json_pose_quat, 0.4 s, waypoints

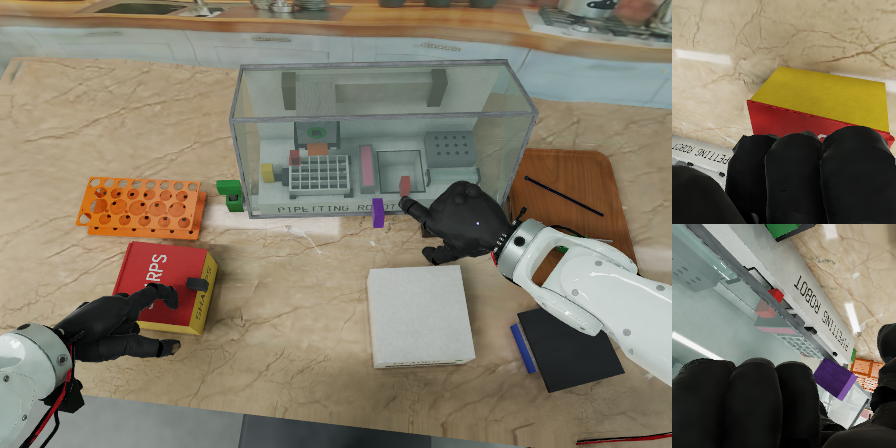R 465 -110 137, 14 38 -92, -78 -53 -33, 62, tips -47 -100 188, -28 -184 208, -24 -119 108, -11 -113 98, 0 -120 88. L 261 261 127, -14 -68 -72, 83 31 -46, 62, tips -65 115 201, -51 186 198, -32 128 106, -16 126 95, -5 130 83. Camera 164 13 777, 41 3 -91, 9 -100 1
{"right": {"position": [0.465, -0.110, 0.137], "rotation": [0.203, -0.874, 0.440, 0.025], "gripper": 0.062, "thumb": [-0.047, -0.100, 0.188], "index": [-0.028, -0.184, 0.208], "middle": [-0.024, -0.119, 0.108], "ring": [-0.011, -0.113, 0.098], "little": [0.000, -0.120, 0.088]}, "left": {"position": [0.261, 0.261, 0.127], "rotation": [0.119, 0.465, 0.801, -0.357], "gripper": 0.062, "thumb": [-0.065, 0.115, 0.201], "index": [-0.051, 0.186, 0.198], "middle": [-0.032, 0.128, 0.106], "ring": [-0.016, 0.126, 0.095], "little": [-0.005, 0.130, 0.083]}}

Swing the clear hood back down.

{"right": {"position": [0.484, -0.110, 0.102], "rotation": [0.200, -0.874, 0.443, 0.027], "gripper": 0.064}, "left": {"rotation": [0.119, 0.466, 0.801, -0.357], "gripper": 0.064, "thumb": [-0.064, 0.115, 0.201], "index": [-0.050, 0.185, 0.198]}}
